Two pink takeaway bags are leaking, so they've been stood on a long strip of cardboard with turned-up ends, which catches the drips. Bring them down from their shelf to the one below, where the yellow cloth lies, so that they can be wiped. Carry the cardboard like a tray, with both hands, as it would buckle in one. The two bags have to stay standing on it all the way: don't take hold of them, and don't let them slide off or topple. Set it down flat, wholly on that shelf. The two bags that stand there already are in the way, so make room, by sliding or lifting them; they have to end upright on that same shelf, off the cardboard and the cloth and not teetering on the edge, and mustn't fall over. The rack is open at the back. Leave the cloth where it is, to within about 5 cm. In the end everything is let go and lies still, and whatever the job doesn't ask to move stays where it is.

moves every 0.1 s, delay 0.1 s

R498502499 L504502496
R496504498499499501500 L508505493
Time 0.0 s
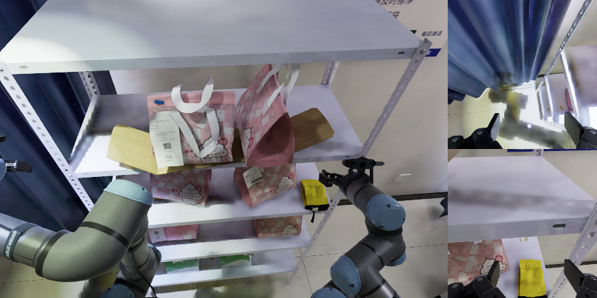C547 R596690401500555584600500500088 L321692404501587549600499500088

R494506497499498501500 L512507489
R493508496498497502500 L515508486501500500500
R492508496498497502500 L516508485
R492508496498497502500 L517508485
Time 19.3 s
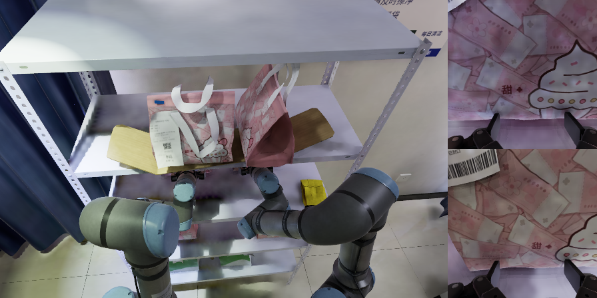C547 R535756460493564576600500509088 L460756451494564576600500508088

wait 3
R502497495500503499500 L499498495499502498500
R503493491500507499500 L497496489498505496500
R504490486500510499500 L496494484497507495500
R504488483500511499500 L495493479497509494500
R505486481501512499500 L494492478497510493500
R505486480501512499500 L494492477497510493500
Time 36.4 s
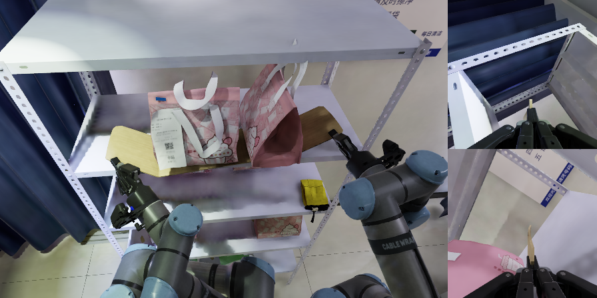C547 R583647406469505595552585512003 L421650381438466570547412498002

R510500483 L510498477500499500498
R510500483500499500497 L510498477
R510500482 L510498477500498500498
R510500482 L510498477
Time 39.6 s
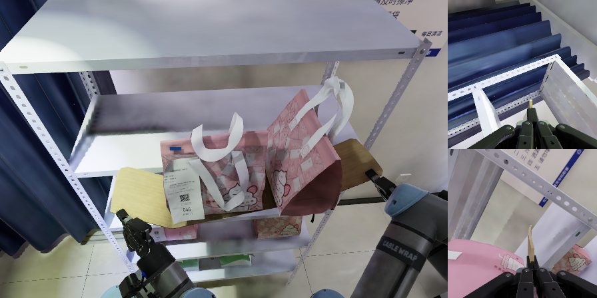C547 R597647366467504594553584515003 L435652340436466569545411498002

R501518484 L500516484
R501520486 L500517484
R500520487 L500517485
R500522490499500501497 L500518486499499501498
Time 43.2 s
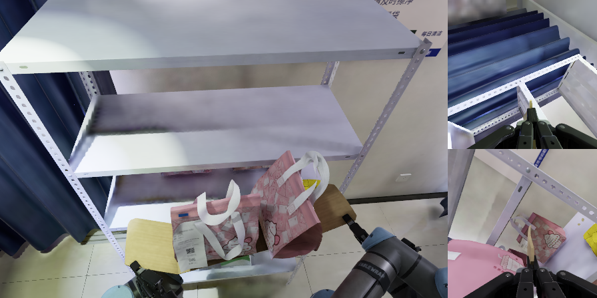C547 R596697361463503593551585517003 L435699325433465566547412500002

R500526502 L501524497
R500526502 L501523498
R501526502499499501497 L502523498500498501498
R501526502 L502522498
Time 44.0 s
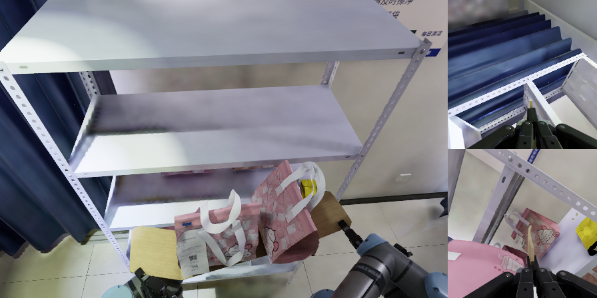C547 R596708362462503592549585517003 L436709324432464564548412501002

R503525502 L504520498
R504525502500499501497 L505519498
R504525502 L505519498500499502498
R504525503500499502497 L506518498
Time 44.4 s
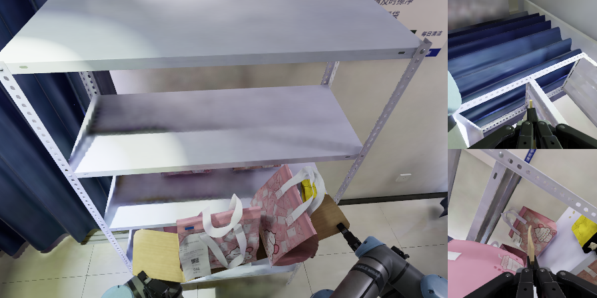C547 R597714362461503592549585518003 L438714324432463564548412501002

R505525503 L507517499
R506524504 L508517500
R507524505500499502497 L509517500500499502498
R508524505 L509516500
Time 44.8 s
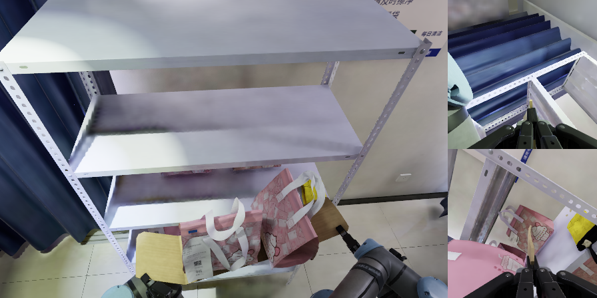C547 R598720363460502592548586518003 L439718323432463564549413502002

R508524505 L510516500
R508522508500498501497 L510515501
R508520511 L511514503500498501498
R508518513499498501497 L512513504
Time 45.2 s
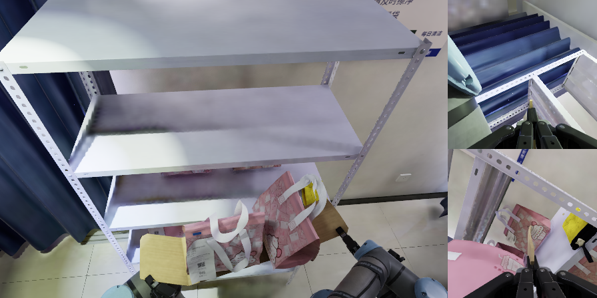C547 R600725365459502591547586519003 L441722324432462563550414502002

R509517515 L512513504500497501498
R508516515499498501497 L512512504
R507513518499497500497 L511511505499497500498
R506511520499497500497 L510509506
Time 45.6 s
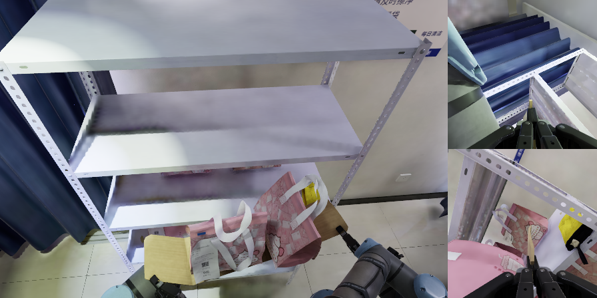C547 R602729368458502591546587519003 L444725325431462562551414503002

R505508522499497499497 L510508507499497500498
R504506523499497499497 L509507507
R503505523499497499497 L509507507499497500498
R502504524499497499497 L507506507
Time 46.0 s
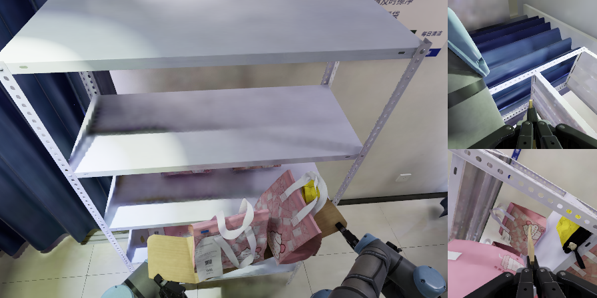C547 R604731373456503590545587520003 L447727326430463561550414505002

R501503524499497499497 L506506508499497499498
R499502525499497499497 L505506508500497499498
R499501525499497499497 L505505509500497499498
R498501525500497499497 L504505508500497499498
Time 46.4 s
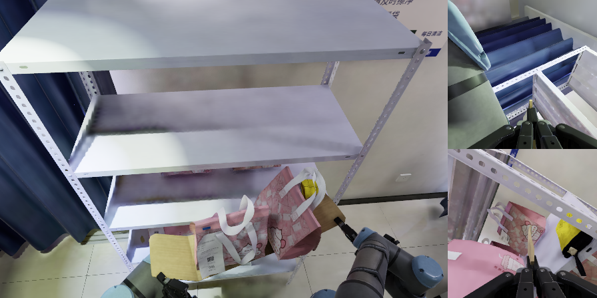C547 R604732379453504588546587520003 L448728328428464559550413507002

R498500525 L503504509
R497500525500497499497 L503504509500497499498
R496500525 L502504510
R496500525499497499497 L502504510499497500498
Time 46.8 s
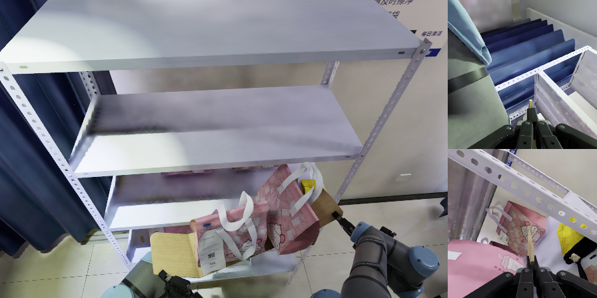C547 R604732385451505587546586521003 L449730330426465557548413508002

R495500524 L501503510
R495500524 L500502512499498500498
R495500524499498499497 L500501513
R495500524 L499501514499498500498
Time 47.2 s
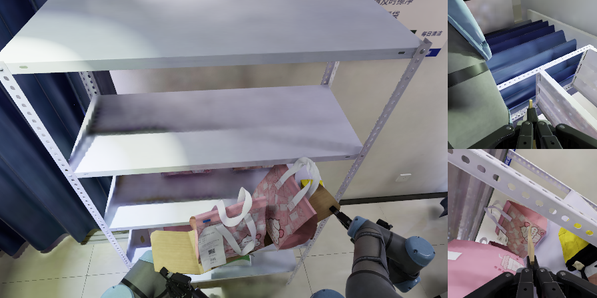C547 R603732390450505586546586521003 L449730333425465556548413510002

R494500525499498499497 L499500515
R494500524 L498500515499498499498
R495500523498499500497 L497499518
R495501521 L496498520498499499498
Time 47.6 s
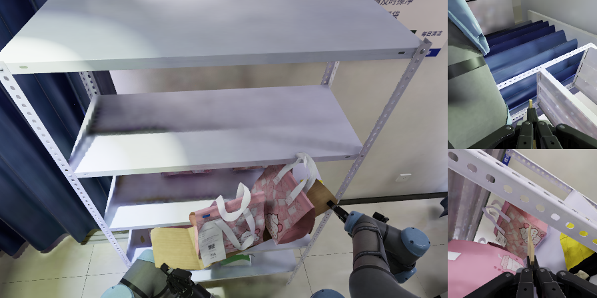C547 R602732397449506586546586521003 L449730336424466555548413511002

R496501520 L496497522
R496501519498500500497 L495496523498501500498
R497501518 L495496523
R498502514498501500497 L495496523499502501498
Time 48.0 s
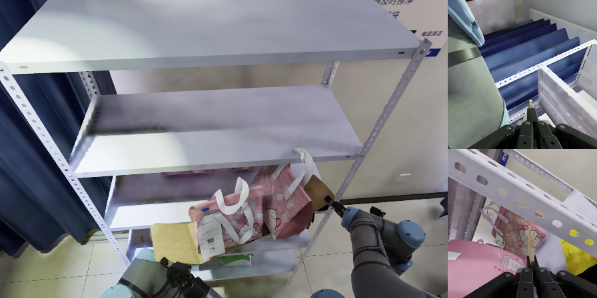C547 R601732402449508585546586520003 L448730342424467556547413513002

R499502511498502500497 L495497524499503501498
R500502508498503501497 L494497524499503501498
R500502506499503501497 L494497524499503501498
R501502505499504501497 L494497524499504501498
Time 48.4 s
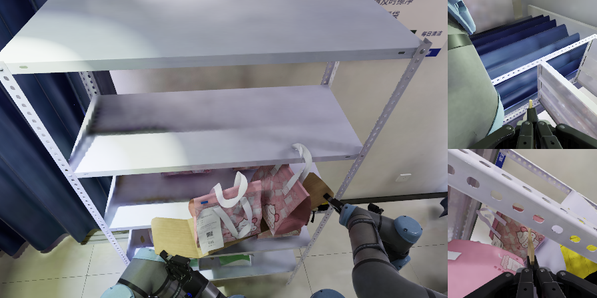C547 R601733404450509586546587518003 L447729347425467558548413513002

R500502503499504501497 L494497524499504501498
R500502502499504500497 L493498524499504500498
R500501502500504500497 L493499525500504500498
R500501501500504500497 L493499525500504500498
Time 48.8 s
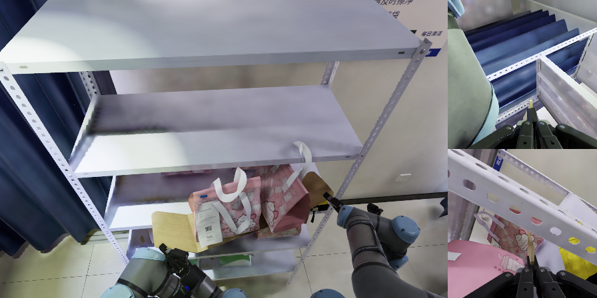C547 R601733405453509588546587516003 L446728352427467560549413512002

R500501501500504500497 L493500524500504500498
R499502501500504500497 L493500524500504500498
R499502500500504500497 L492501524500504500498
R498502500500504500497 L492501524500504500498
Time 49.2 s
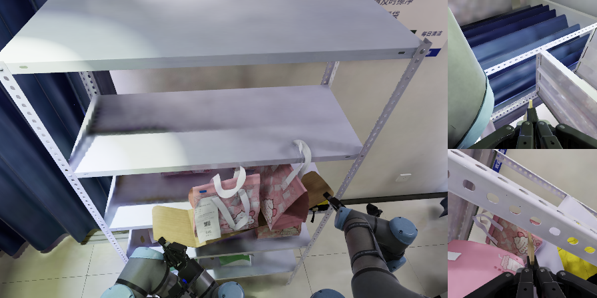C547 R601733406456509589547587515003 L444728358429467562549413510002

R498502500500504500497 L492502524500504501498
R498502500500504500497 L492502524500504501498
R497503501500504500497 L492502524500504501498
R497503501500504500497 L492502524500504501498
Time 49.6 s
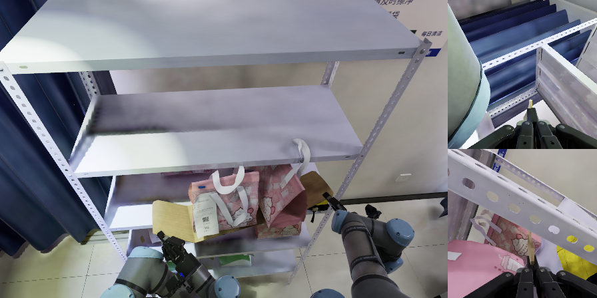C547 R601733406459509591547587513003 L443729364431467564549413509002

R497503502500504500497 L492502524500504500498
R497503502500503500497 L492503524500504500498
R497503502500503500497 L492503523500504500498
R497503502500503500497 L493503523500504500498
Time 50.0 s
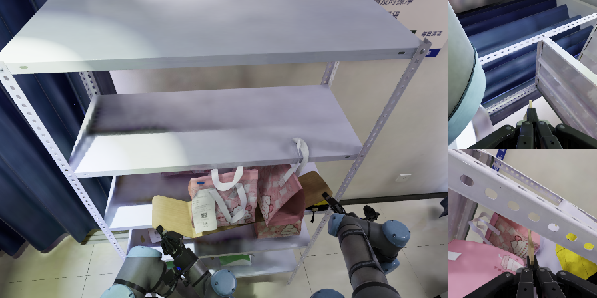C547 R601734406462509592548587512003 L441729369433467567549413507002

R497503502500503500497 L494502524500504500498
R498503503500504500497 L494502524500504500498
R498503503500504500497 L495502525500504501498
R498503503499504500497 L495502524500504501498
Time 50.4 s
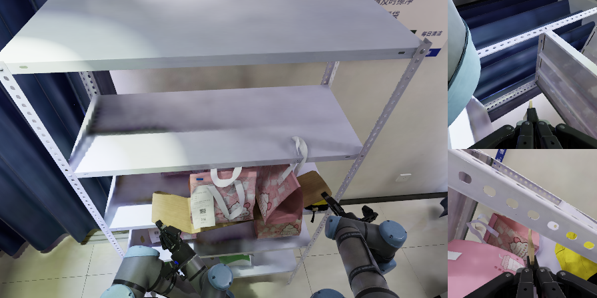C547 R600734407464509593548587510003 L439730375435468569549413506002

R498503503499504500497 L495502524500504501498
R498503503499503500497 L495501524500504501498
R498503503500503500497 L496501525500504500498
R499503503500503500497 L496501525500504500498
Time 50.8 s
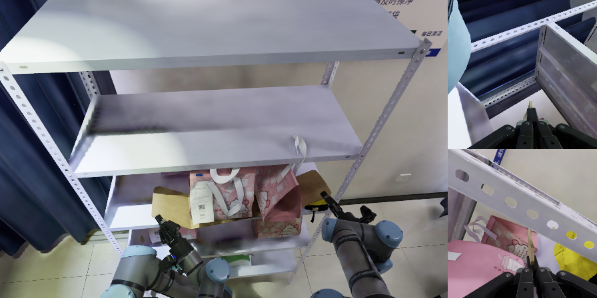C547 R600735408468509594548587508003 L438730382438467571550413504002

R499503503500503500497 L496502525500504500498
R498503503500503500497 L496503524500504500498
R497504504500503500497 L495504524500504501498
R496504504500503500497 L495504524500503501498
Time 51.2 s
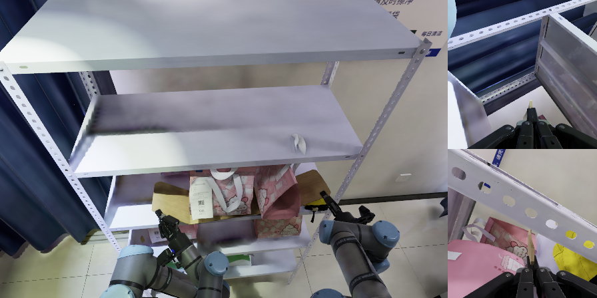C547 R600735409470509595549587507003 L437731387440468573550413502002

R496505504500503500497 L494505524500503501498
R495505504500503500497 L494505524500503500498
R494506506 L493507521
R492506508 L491510520
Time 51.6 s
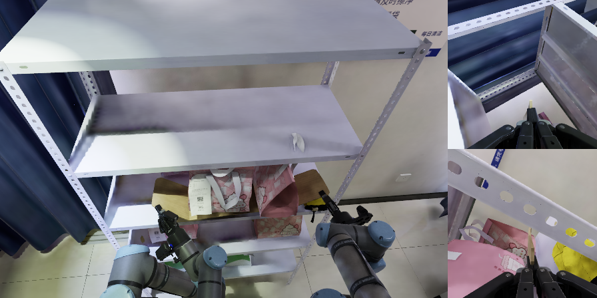C547 R599736410473509596549587506003 L436732393442467574550413501002

R490507510500502499497 L490512518
R489507511 L489513517500501499498
R489507511 L489514515
R491506508 L492511511
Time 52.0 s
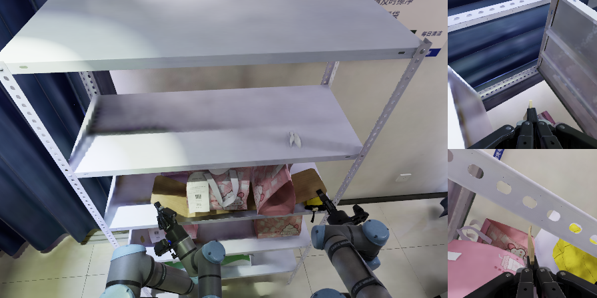C547 R597738413474509596549587505003 L434734397442468575549413500002

R491506508500499499497 L493512507
R492506508 L493513504500500499498
R491506509500498498497 L493513502500499499498
R491506509499498498497 L493514501
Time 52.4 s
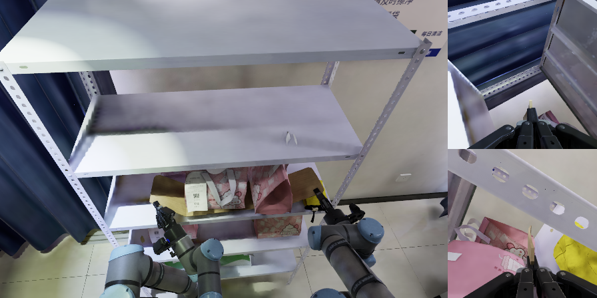C547 R595739415474509596550587505003 L432737399442468575549413500002

R492505509499498498497 L494513500500498499498
R492504509 L494512500
R493504508499498498497 L495511499499498499498
R493503507 L495510499
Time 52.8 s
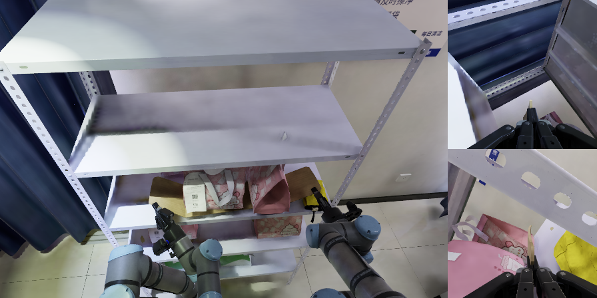C547 R594740417473510596551586505003 L430740399441469574548412501002

R494503507 L496509499
R495503506 L496508501
R496504505 L497507502499500499498
R497504505499499499497 L498506503
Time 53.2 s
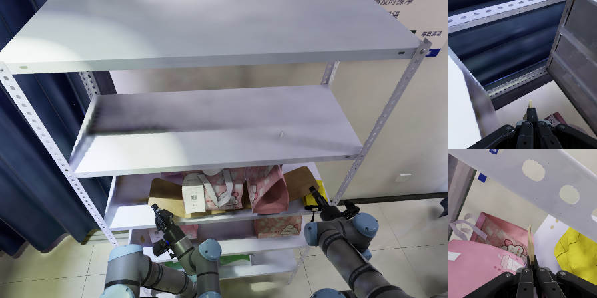C547 R592741419472511596552585505003 L429742399440470574547412502002

R497504504 L499506504498500499498
R498504504498500499497 L499505504
R498504504 L499505504
R498504503 L499504503498500500498
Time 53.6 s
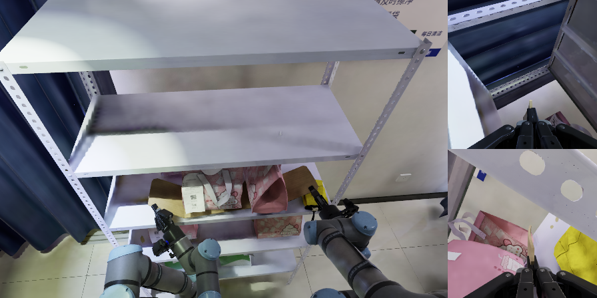C547 R592742420472512595552585505003 L429744400439471574546411503002

R498504503498500500497 L499503503
R498504503 L499503503
R498503503 L499503503498500500498
R498503503498499500497 L499503503
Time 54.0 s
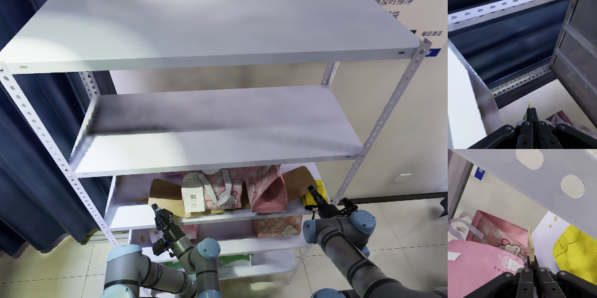C547 R592743421472513595552585504003 L429744401439472574546411504002

R498503503 L500503503
R498503503 L500503503498500500498
R499504502498500500497 L500503503
R499504502 L500503503
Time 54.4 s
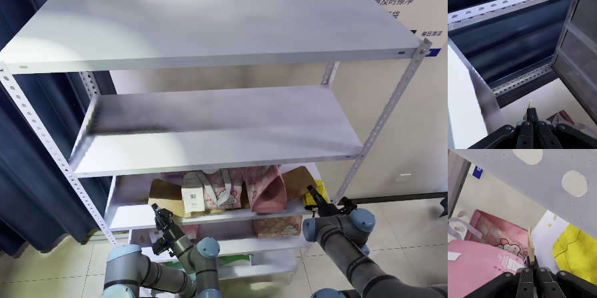C547 R591743421472514595552585503003 L428745402439473575546411505002

R499503502 L500503503
R499502501 L500502502
R499501501 L500502501
hold
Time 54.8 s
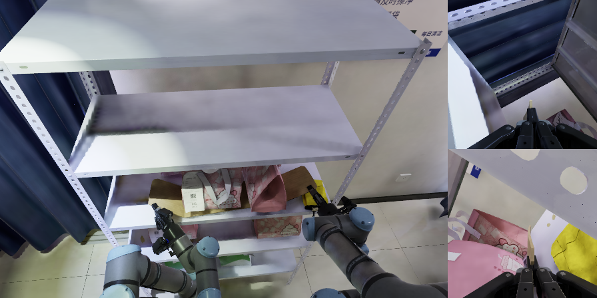C547 R591744422472515595552585502003 L428746402439474575546411506002

hold
hold
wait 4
R499501499497499499514 L500500500497500499514
R499502499494499499509 L500501501494500499510
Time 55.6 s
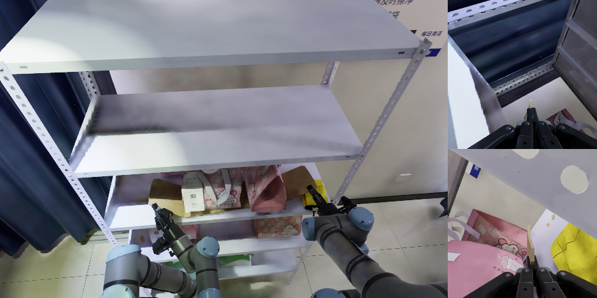C547 R591744422473515595552585501003 L428746402439473575546412506002

R499502499491499499518 L500501501491500499519
R500503499489500499518 L501502501489501498519
R501502499488500499520 L500502500488500499520
R501502498488500499518 L501502499487500498518
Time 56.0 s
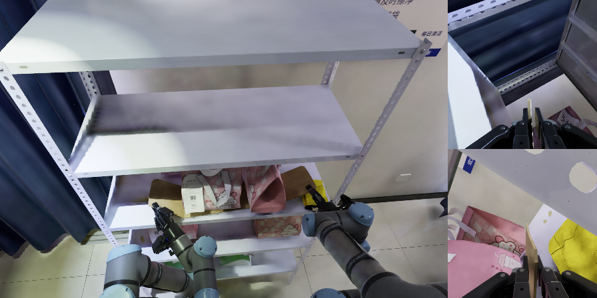C547 R591745422472522593553585496016 L428746402439479577546412512016

R502501497490500499522 L502503498489500499521
R502500496492500499519 L503503498491500499519
R503499492495500499512 L506504496494500499511
R504498489497500499509 L509505494497500499509
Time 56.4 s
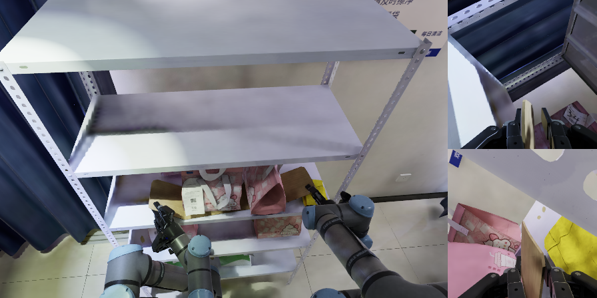C547 R591745421472531591554583488038 L429747402439487578545413521038

R506497485 L512506491
R506497484 L514506490
R506497483 L515506490
R506498483 L514506490
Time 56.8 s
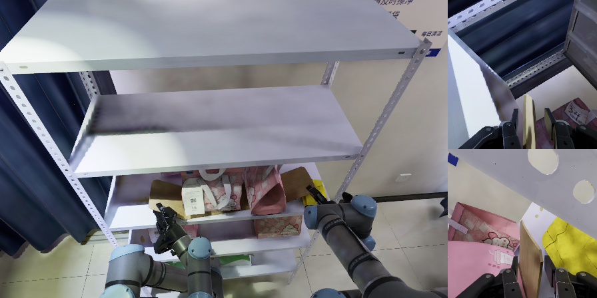C547 R592745418472532590554583487041 L432749400439489579544413522040

R505498487 L511504492
R505498488 L510504493
R504498489 L509503493
R504498489 L509503493
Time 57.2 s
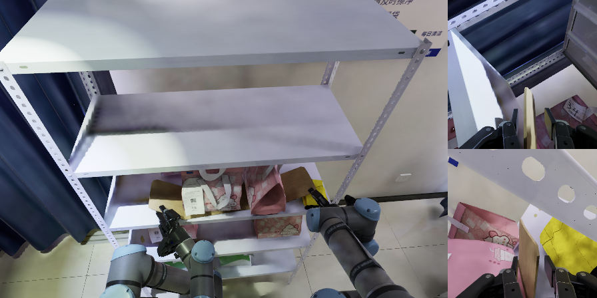C547 R593744415472532590554583487041 L434750399439489579544413522040

R504499489 L509503494
R504499489 L508503494
R504499490 L508503494
R504499491 L507503495
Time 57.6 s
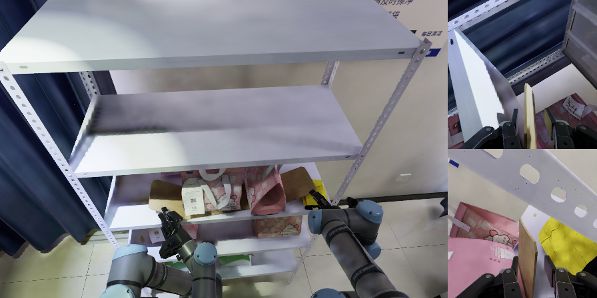C547 R594744413472532590554583487041 L436751397439489579544413522040

R503499493 L505502496
R503499493 L505502496
R502499494 L504502496
R502499494 L504501496
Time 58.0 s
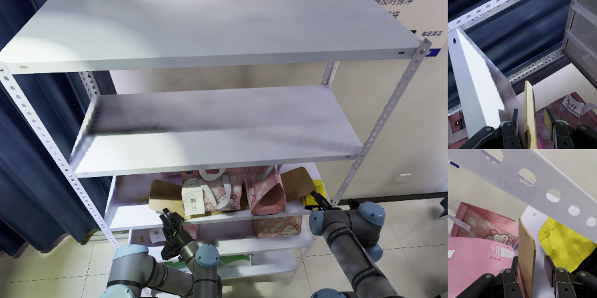C547 R594743411472532590554583487041 L438752396439489579544413522040

R502500494 L504501496
R502500495 L504501497
R502500495 L504501497
R502500495 L504501497
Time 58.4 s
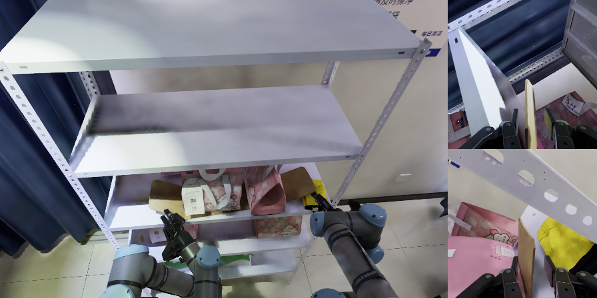C547 R594743410472532590554583487041 L439752396439489579544413522040

R502500495 L504501497
R502499495 L503501497
R502499495 L503501497
R502499496 L503501497
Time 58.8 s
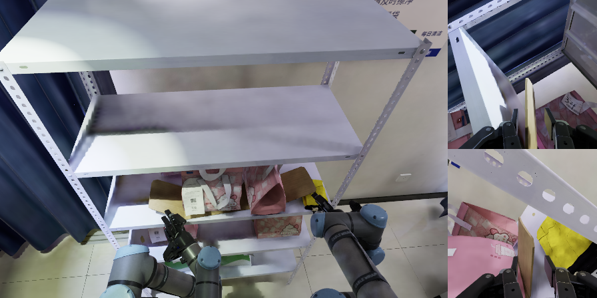C547 R595743409472532590554583487041 L440753395439489579544413522040

R502500496 L503501497
R502500496 L503501497
R502500495 L503501497
R502500496 L503500497
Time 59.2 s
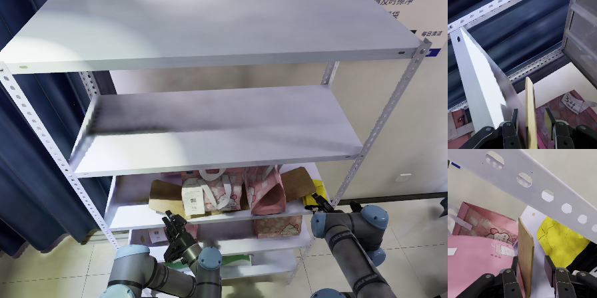C547 R595743408472532590554583487041 L440753395439489579544413522040

R502500497 L502500498
R502500498 L502500498
R502500498 L501500499
hold
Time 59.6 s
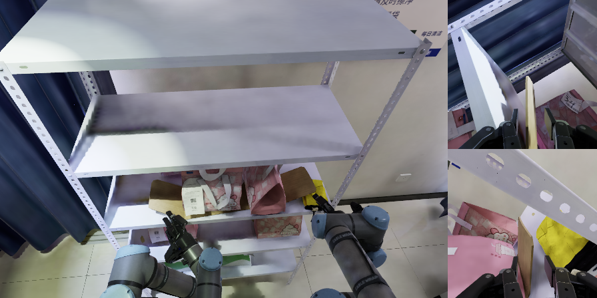C547 R595743407472532590554583487041 L441753394439489578544413522040

hold
hold
hold
hold
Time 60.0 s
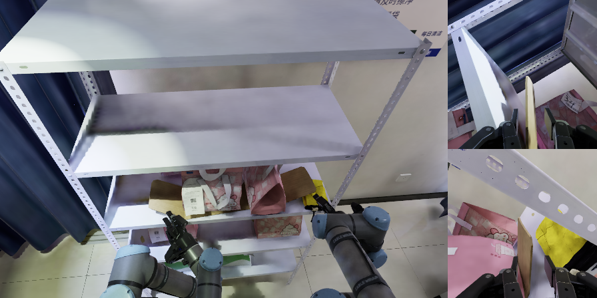C547 R596743407472532590554583487041 L441753394439489578544413522040

hold
hold
hold
hold
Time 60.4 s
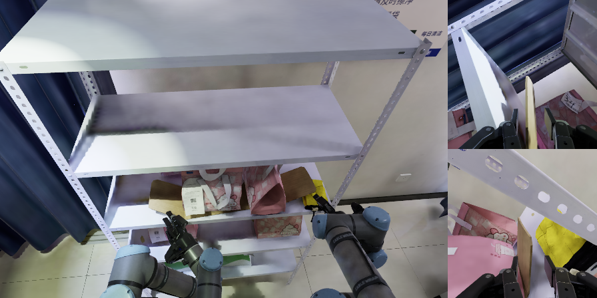C547 R596743407472532590554583487041 L441753394439489578544413522040

hold
hold
hold
hold
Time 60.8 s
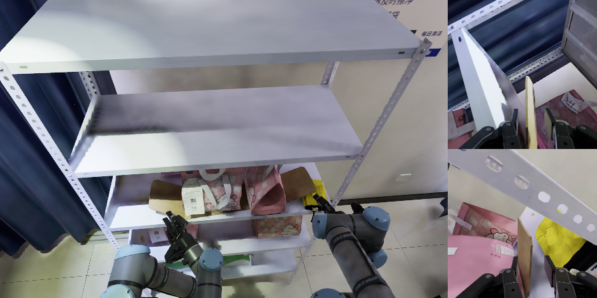C547 R596743407472532590554583487040 L441753394439489578544413522040

hold
hold
hold
hold
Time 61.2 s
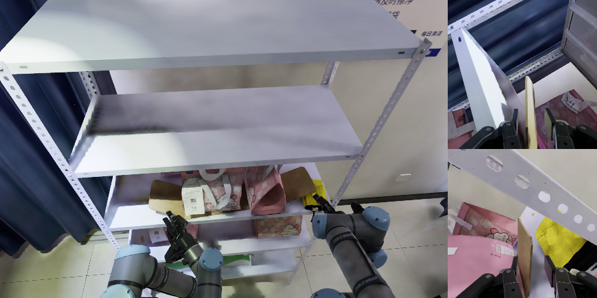C547 R595743407472532590554583487040 L441753394439488578544413522040

done
